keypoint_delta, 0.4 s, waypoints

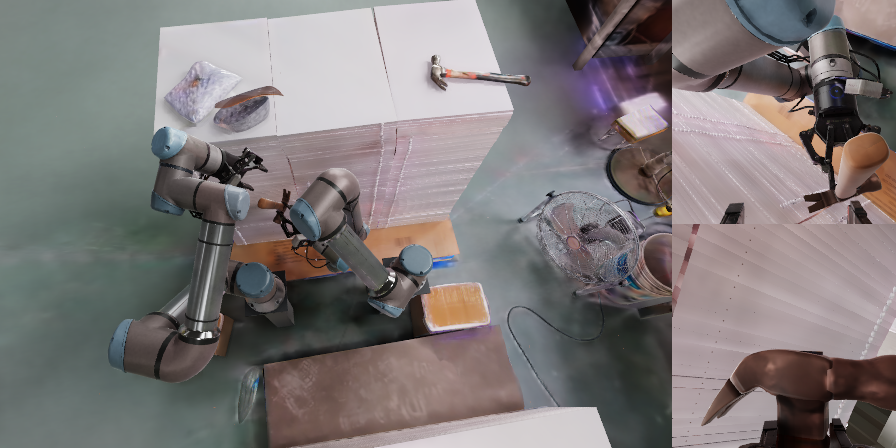R -195 1247 572, -77 -14 62, -62 38 -69, 34. L -233 980 549, 49 85 18, -62 49 -61, 65. Camera 2097, 0 92 38, 100 0 0

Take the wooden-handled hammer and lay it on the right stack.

R504414504506453477543425528 L511521508509495483495509491
